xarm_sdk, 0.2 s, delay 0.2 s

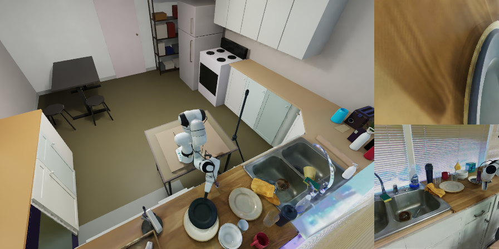R 511 -116 46, 50 -56 -66, 45 -49 75, 37. Camera 973 -524 1436, -64 34 -69, 47 88 0
arm.set_servo_cartesian([511.2, -116.1, 46.4, 131.5, 0.4, 42.1])
arm.set_gripper_position(393)

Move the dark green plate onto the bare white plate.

arm.set_servo_cartesian([522.7, -118.1, 38.4, 132.0, -0.1, 42.3])
arm.set_gripper_position(353)
